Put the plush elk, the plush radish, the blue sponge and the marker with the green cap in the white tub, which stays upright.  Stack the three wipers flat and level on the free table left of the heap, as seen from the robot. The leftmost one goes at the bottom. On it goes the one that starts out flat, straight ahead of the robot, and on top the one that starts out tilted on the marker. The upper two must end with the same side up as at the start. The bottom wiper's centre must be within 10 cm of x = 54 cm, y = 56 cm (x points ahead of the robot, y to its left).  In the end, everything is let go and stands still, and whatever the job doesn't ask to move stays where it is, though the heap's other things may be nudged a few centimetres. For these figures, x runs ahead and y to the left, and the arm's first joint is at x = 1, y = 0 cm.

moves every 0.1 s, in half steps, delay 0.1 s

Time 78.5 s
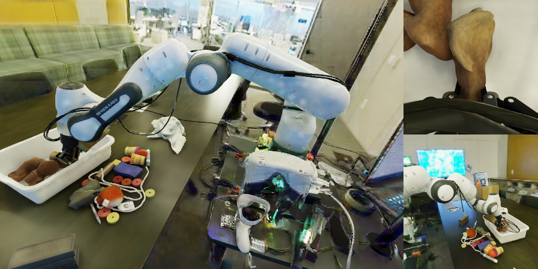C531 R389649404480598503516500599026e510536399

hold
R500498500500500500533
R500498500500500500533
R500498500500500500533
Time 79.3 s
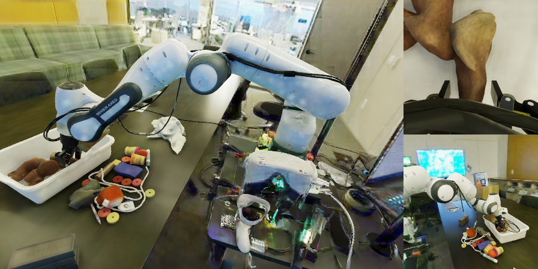C531 R389649404480598503515500599058e510536399

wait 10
R507450499
R514402499
R527364498
R544344497
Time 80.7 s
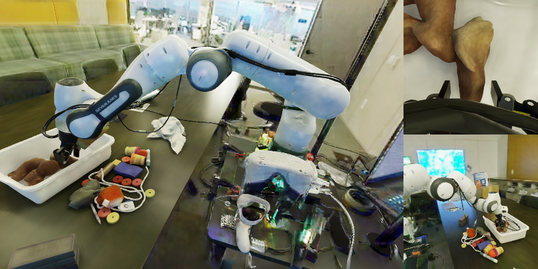C531 R387643404478597504515500599058e510532399

R577372496499502496500
R606408496499504493500
R620444495501506494500
R630478494499508496505
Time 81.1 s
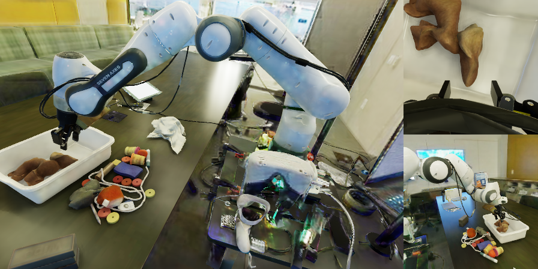C531 R392624404477597504515499599058e514512399

R633496495499510498505
R633506495499510498500
R630508494500512500511
R627506494500512500511
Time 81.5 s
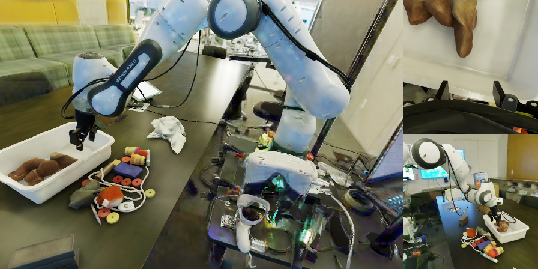C531 R407625405478597504517500598064e520499399

R625502491501510502508
R622500491501510502500
R620500489501508502500
R618500489501508502500
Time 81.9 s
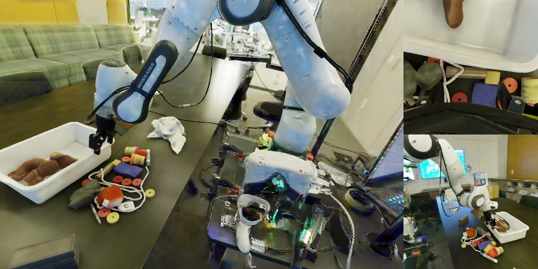C531 R423627406477597505522500598074e525490398

R616500490501508502500
R615502489501508502500
R612502488501508502500
R604514488501508502500
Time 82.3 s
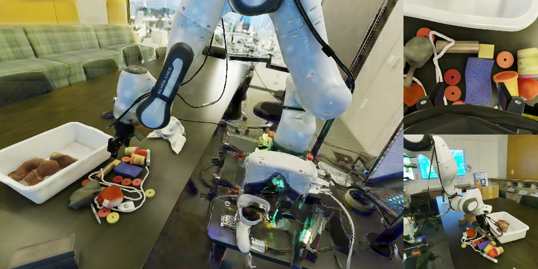C531 R439630406477597506526500597074e529485396

R589520489501506502500
R574524489
R558524489501504502500
R540516488
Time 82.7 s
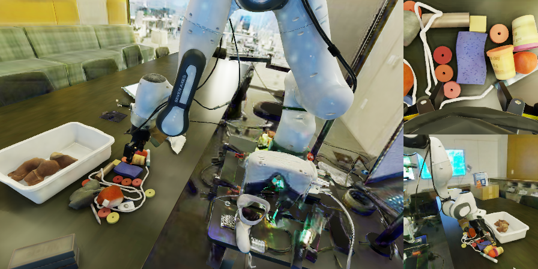C531 R452634407476597508529500596074e531482394

R521518488
R505520488
R498524488
R494528489
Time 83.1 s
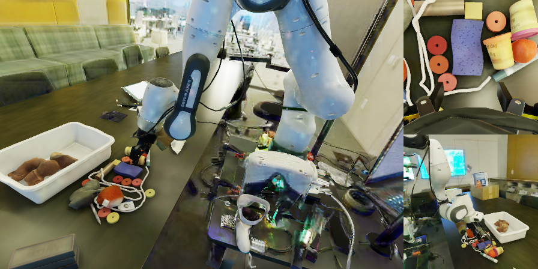C531 R456636407476597508530499595074e531483393

R491530489
R488530489
R487530490
R484526490
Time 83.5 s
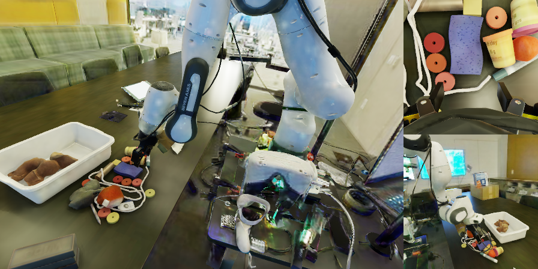C531 R457639407476597508530499595074e530484393

R483520488
R483516488
R483512488
R483510488
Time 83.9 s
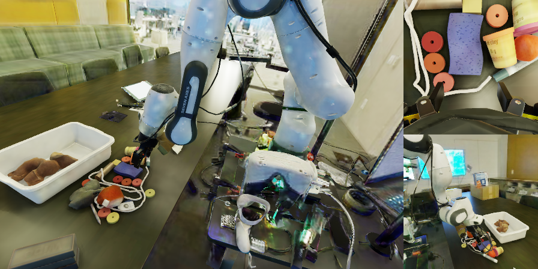C531 R457640407476597508530499595074e528486393

R483508488
R485508489
R491508492
R495506497
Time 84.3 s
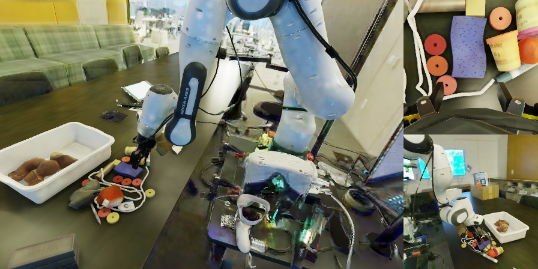C531 R456641406476597508530500595074e528487393

hold
hold
hold
R503496500
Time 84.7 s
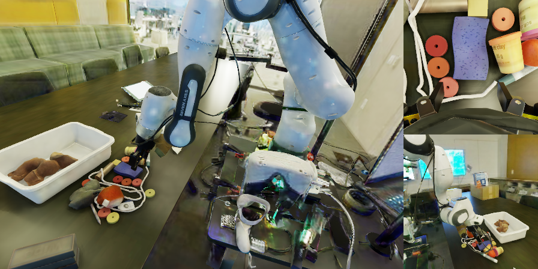C531 R455642406476597508530499595074e527487392

R503496500
R503496500
R503496500
R503496500
R503496500
R503496500
R503496500
R503496500
R503496500
R503496500
R503498500
R504498499
R504500499
R504500499
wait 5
R488524502
R478548505
R478548505
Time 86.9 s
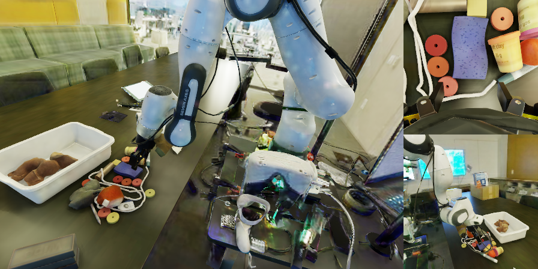C531 R455642406476597508530499595074e527488392

R471564506
R468570505
R468568505
R470566504
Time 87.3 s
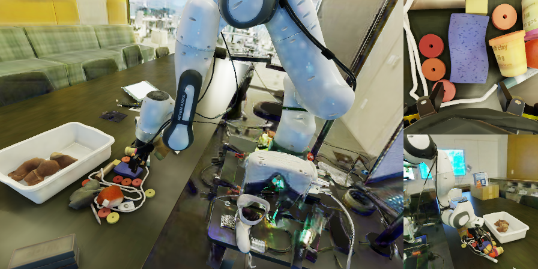C531 R454647407477597509530498596074e524492392

R471560503
R472552500
R473546499
R475542497
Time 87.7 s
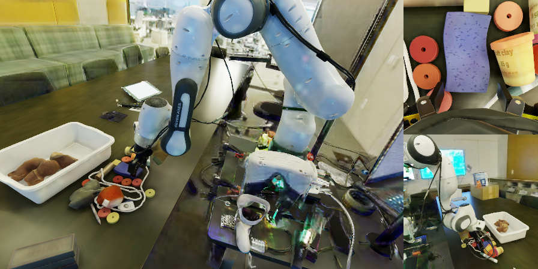C531 R453653408477597509529498596074e521497392

R476540496
R483532496
R491524495
R493520495
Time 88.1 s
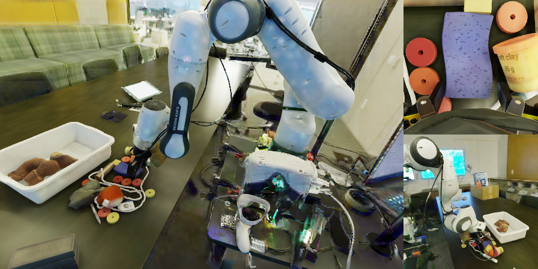C531 R452655408477597509529498596074e519499392

R492516496
R492516496
R492516496
R492516496497502503460
R492516496497502503460
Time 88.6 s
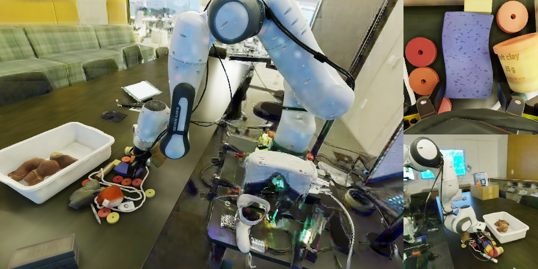C531 R452655408477597509529498596073e519500393

R492516496497502503460
R493514498497502503460
R493510498498502501460
R493508498500502500460
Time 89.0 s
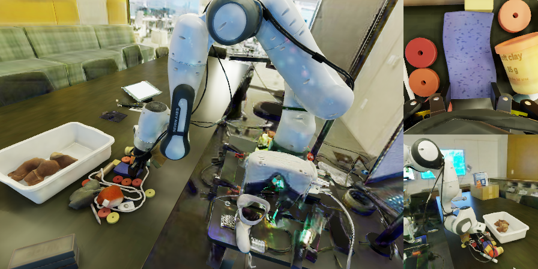C531 R452657407476597508529500596054e518500394

R496506498500500500460
R497506497
R500506497
R500506497
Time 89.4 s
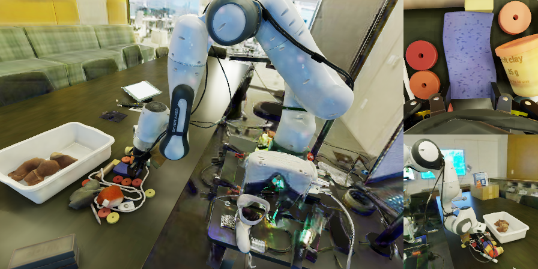C531 R451657407475597508530500595054e518500394

R500506497
R500506497
R500506497
R500506497
R500506497
R502506499
R502506499
R502506499
R502506499
R503458497
R506408495
R509360495
R521322494
R533350496502500493490
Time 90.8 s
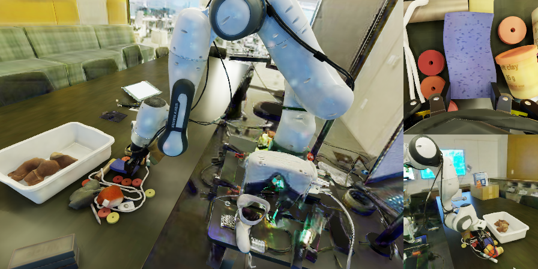C531 R448649407473596508530501595054e521496394

R530358499501500492490
R521368501501500492490
R491400508501500492490
R466424512501502492490
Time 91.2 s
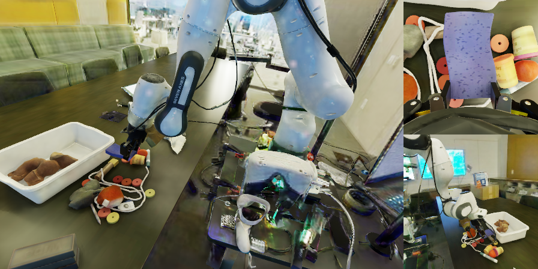C531 R446631407473596508531501595054e530483394

R447448518499504493490
R432470522501504494490
R421484523501504494490
R414496524501504494490
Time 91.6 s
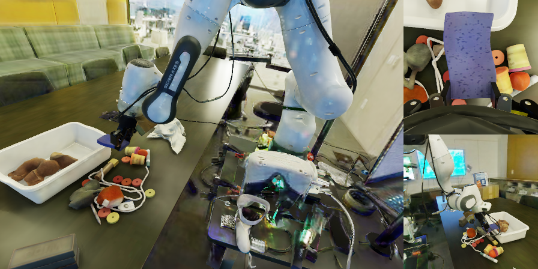C531 R437622409473596508534501594054e533481396

R408502524499504493490
R405504523501504494490
R404504525501504494490
R403502523501504494490
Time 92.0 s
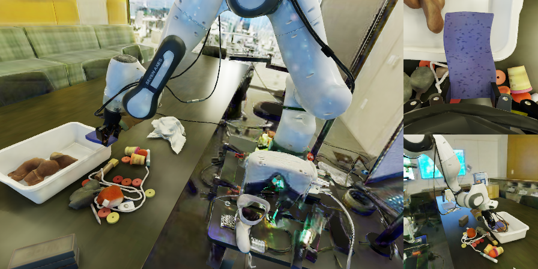C531 R424622413474596509537501593054e527487397

R401502521501504494490
R400500523501504494490
R398500524501504494490
R398500524501504494490
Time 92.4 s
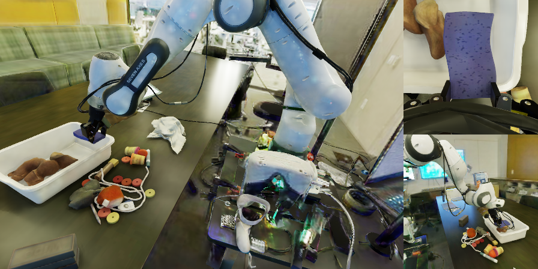C531 R410623416474596510539501592054e521496398

R397500522501504494490
R401518521
R406536518499504496490
R413550517
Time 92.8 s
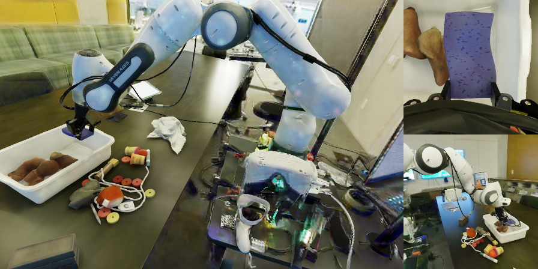C531 R396624419475596510542501591054e516507400

R435570512
R457584507
R471588503
R482562500
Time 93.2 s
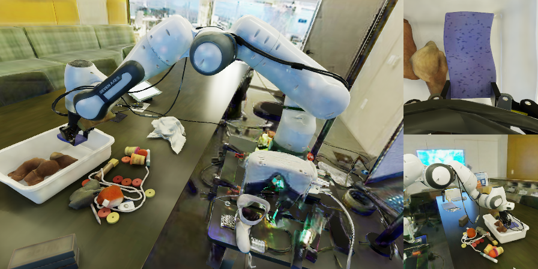C531 R389635421476597510544501590054e511523401

R485548497
R487536497
R489530496
R492526496
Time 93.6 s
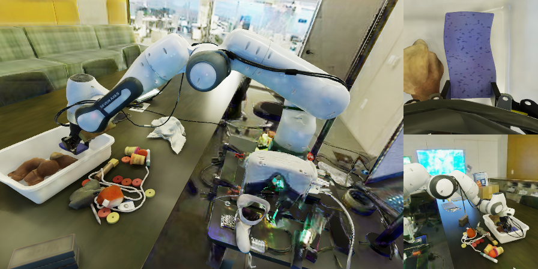C531 R388646422476597510543501590054e510534402

R492522496
R493516495
R493510495
R495508497
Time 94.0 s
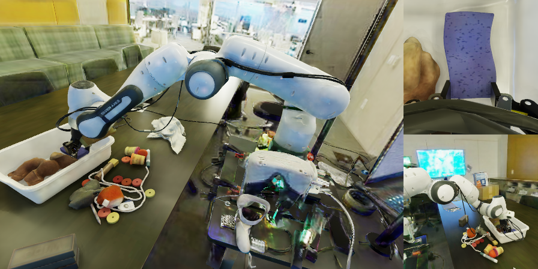C531 R388651422476597510543501590054e510539402

R495506497
R495506497
R495504497
R495498494
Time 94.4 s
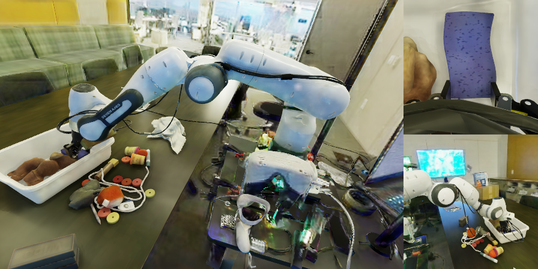C531 R388654422476597510543501590054e510542402

R495494494
R496490493
R496488493
R498488494
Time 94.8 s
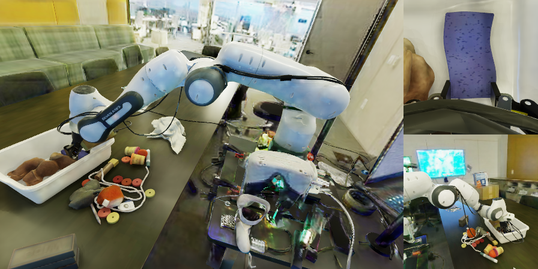C531 R387655422476596510543502590054e510544402

R498488494
R501490494
R501492494
R502496496
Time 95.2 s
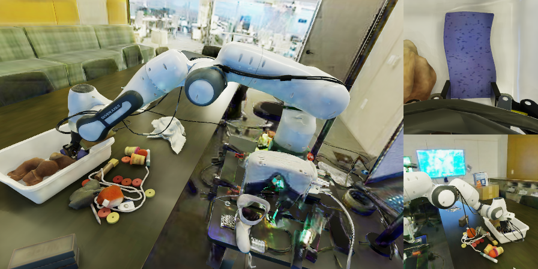C531 R387654422476597510543501590054e510544402

R503498497
hold
hold
hold
